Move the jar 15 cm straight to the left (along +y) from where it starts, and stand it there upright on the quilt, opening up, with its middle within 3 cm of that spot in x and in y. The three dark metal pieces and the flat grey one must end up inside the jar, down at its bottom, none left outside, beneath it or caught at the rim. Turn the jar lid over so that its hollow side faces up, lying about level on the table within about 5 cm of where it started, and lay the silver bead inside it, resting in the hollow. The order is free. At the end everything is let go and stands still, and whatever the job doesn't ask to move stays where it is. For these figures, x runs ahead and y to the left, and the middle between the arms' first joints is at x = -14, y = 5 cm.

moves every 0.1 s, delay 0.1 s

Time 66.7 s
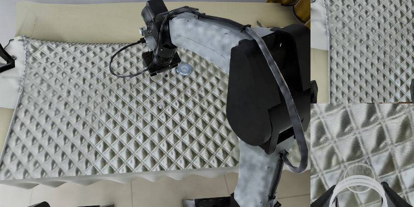C564 R502633346488596524589500545045 L425571301498589545600499506098

R469481497
R461492493
R464506490496502499500
R466512489495503498500
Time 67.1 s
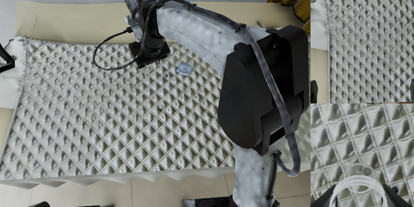C564 R489625346485595527587500549045 L425571301498589545600499506098

R466510491496504498500
R468505495498504499500
R466503495498504500500
R469504494498504499500
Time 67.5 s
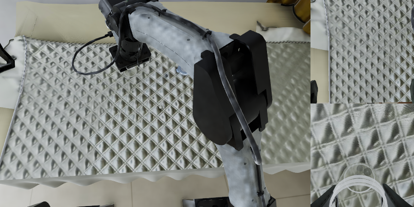C564 R477626344486596526587500549045 L425571301498589545600499506098

R473506495497504499500
R481508494497504498500
R488512494497504498500
R492514495497504497500
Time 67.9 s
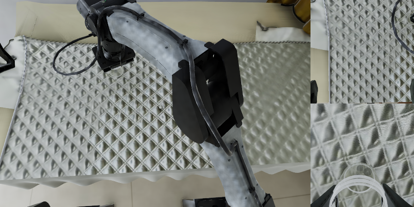C564 R468626343485596526588501548045 L425571301498589545600499506098

R493515497498504498500
R493514498498503498500
R496512498498502499500
R498511499
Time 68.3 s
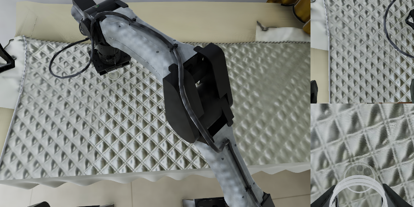C564 R466629343487596525588500547045 L425571301498589545600499506098

R500512500
R500512500
R500514499
R501516499
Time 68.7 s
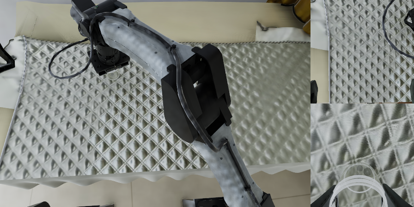C564 R465629343486596525588500547045 L425571301498589545600499506098

R501516498499502499500
R501514499
R500511499
R500508500
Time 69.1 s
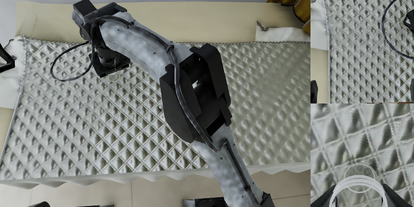C564 R465632342487596524588500547045 L425571301498589545600499506098

R500507500
R500507499
R501507499
R501506499
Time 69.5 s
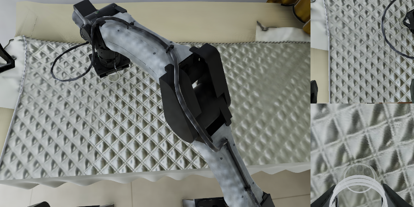C564 R465632343487596525588500547045 L425571301498589545600499506098

R500504499
R500502500
R500502500
R500502500
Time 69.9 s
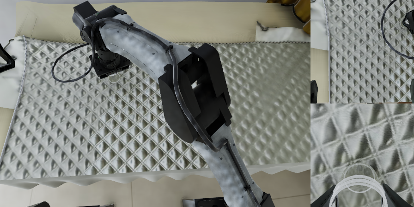C564 R465633343487596525589500546045 L425571301498589545600499506098

R501502499
R501502499
R501502499
hold
hold
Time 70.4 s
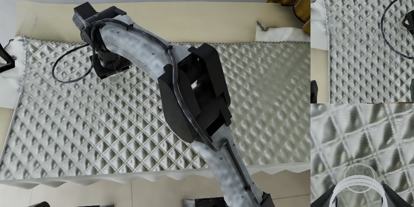C564 R466633342488596524589500546045 L425571301498589545600499506098

hold
R500500500500500500523
R500500500500500500523
R500500500500500500515
hold
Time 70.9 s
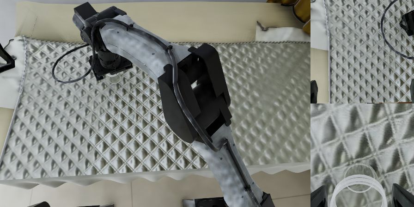C564 R466633342488596524589500546067 L425571301498589545600499506098

hold
hold
R500487500
R500474500
R500456500
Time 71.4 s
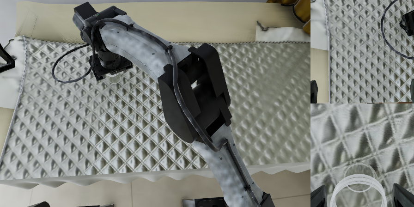C564 R465632342488596524589500546068 L425571301498589545600499506098

R501444499
R513455497498500499460
R527474493495501496460
R544495490490500491477
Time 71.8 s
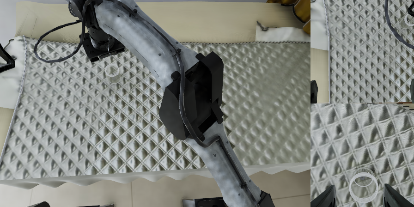C564 R463616345484594529589501546039 L425571301498589545600499506098

R550495494490500491500
R553493499492499494500
R551495499493498495500
R546494497495497497500
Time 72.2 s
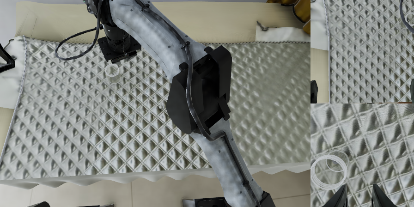C564 R480623344497599516590496543027 L425571301498589545600499506098

R537493501497496500500
R534496503498496502500
R531498505498496503500
R534501505498496503500
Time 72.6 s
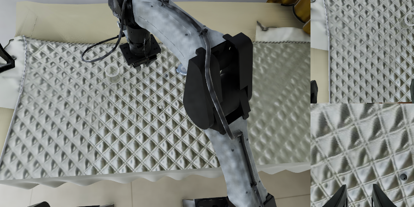C564 R494629344502600508590494544027 L425571301498589545600499506098

R535500506497497503500
R534498505497497503500
R532495506498497503500
R528495503498497503500
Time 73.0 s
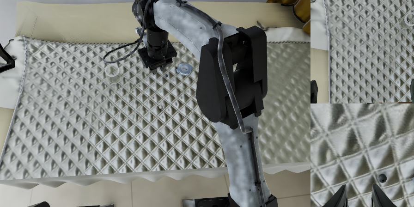C564 R506635346504600502590496543027 L425571301498589545600499506098

R523494501498496503500
R513489500499496503500
R505491500500497504500
R500495500501497504500
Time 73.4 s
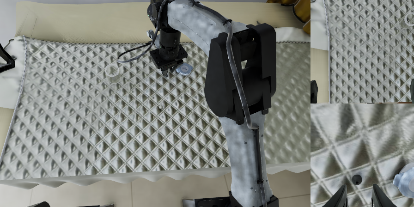C564 R512637347504600499590497544027 L425571301498589545600499506098

R499498499501498504500
R499497499501498503500
R499496500501498503500
R498493501501498503500
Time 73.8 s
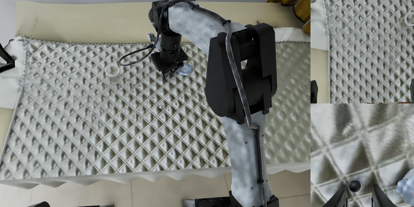C564 R513640346504600499590497544027 L425571301498589545600499506098

R499494500501498503500
R500496499500499503500
R500497498500499503500
R500496498500499503500
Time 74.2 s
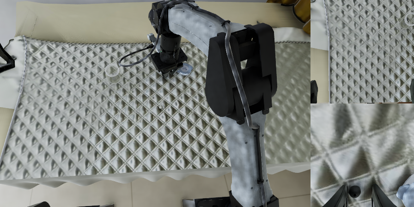C564 R512641347503600500590497544027 L425571301498589545600499506098

R499497498500498503500
R499497498500498503500
R499497498
R500497498
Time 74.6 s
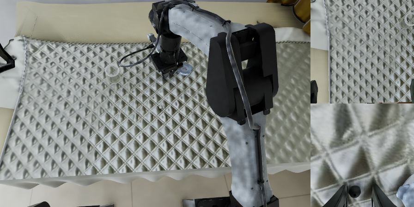C564 R512641347503600501589497545027 L425571301498589545600499506098

R500497498
R500497498
R499497498
R499497498
R499497498
R499497498
R498497498
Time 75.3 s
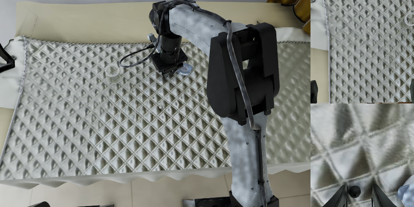C564 R512641347502600501589498546027 L425571301498589545600499506098

R499497498
R500497498
R500497498
R500497498
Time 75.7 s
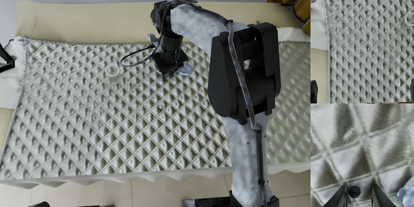C564 R512641347500600500589499546027 L425571301498589545600499506098

R500497499
R500497499
R500497500
R500497500
R500497500
R500497500
R500498500
R500498501
R500498501
R500498501
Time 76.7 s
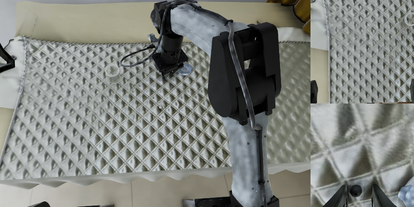C564 R512641346500600500589500546027 L425571301498589545600499506098

R500498502
R500498502
R500498502
R500498502
R500499501500501499481
R500499501500501499481
R500498502501500500492
R499499502
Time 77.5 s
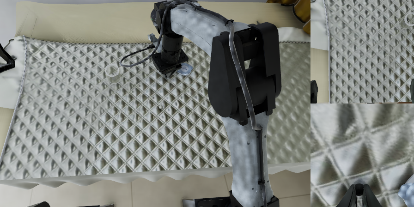C564 R512641346500600499589500546010 L425571301498589545600499506098

R499500502
R499500502
R499495501
R500489501
R495476500
R490464499
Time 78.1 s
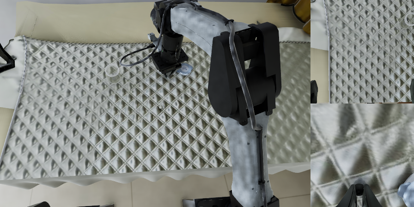C564 R512639347500600500589500546010 L425571301498589545600499506098

R477465497503500501500
R468472493504500502500
R467483490503500502500
R465488492503501502500
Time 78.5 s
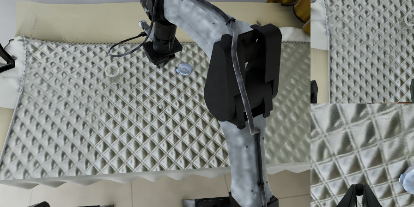C564 R504629347497600506588500548010 L425571301498589545600499506098

R465487496504502503500
R467488499504503504500
R466490499504503504500
R464494498503503504500
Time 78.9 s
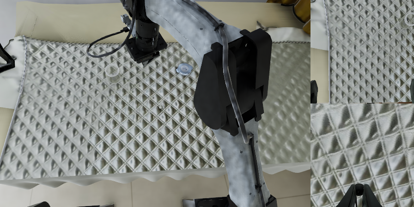C564 R491622345493599512587500549010 L425571301498589545600499506098

R466498498502503503500
R463506498501503503500
R464516498499503502500
R467523498498503502500
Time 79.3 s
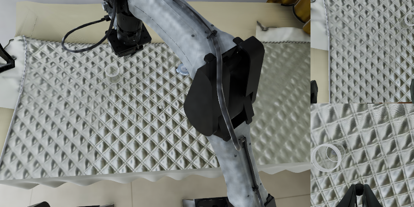C564 R478613344485597520587503549010 L425571301498589545600499506098

R478525499497503500500
R482525500498503500500
R483524503498503501500
R483525503
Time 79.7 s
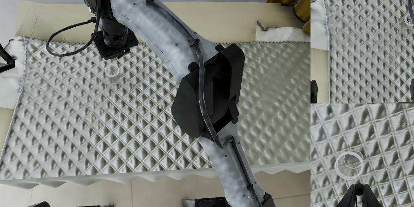C564 R471614343483596521587505548010 L425571301498589545600499506098

R482525504499502501500
R486526503
R491528503
R495531505
